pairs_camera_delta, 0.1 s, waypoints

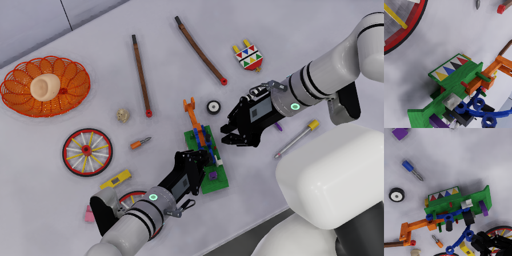R 62 12 1066, -60 39 70, 5 89 -46, 15. L 20 55 1137, 51 -49 71, -21 -87 -45, 10. Camera 1205, 0 -33 -94

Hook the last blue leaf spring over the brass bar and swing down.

R: position x=+0 y=+0 z=+0 rotation rx=-0.3 ry=+0.1 rz=+0.2 grip=+1 | L: position x=+0 y=+3 z=+8 rotation rx=-0.3 ry=+0.5 rz=+0.1 grip=-10
